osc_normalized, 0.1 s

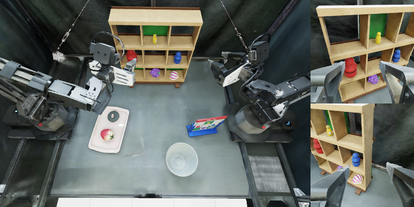R 142 -237 311, 83 53 -18, 54 -84 -1, 60. L 141 97 303, 91 -35 -20, -36 -93 1, 60. Camera -259 -7 723, 46 -1 -89, 1 -100 2

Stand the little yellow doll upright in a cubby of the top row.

[0.000, 0.000, 0.000, 0.000, 0.000, 0.000, -1.00, -0.002, 0.068, 0.007, -0.005, 0.001, -0.022, -0.99]
